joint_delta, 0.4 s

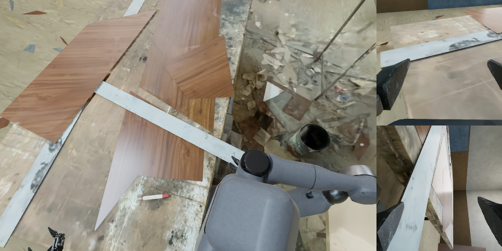R joints -156 80 14 123 -57 -29 71, 54 -307 52, 85 -50 -14, 12 -7 99, 87. L joints 45 -47 -29 -100 -41 34 10, 665 350 169, 94 -23 -25, -24 -97 -1, 88. Camera 145 49 1083, 18 -39 -90, -91 -41 0

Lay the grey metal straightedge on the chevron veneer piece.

R580523493432482498518469
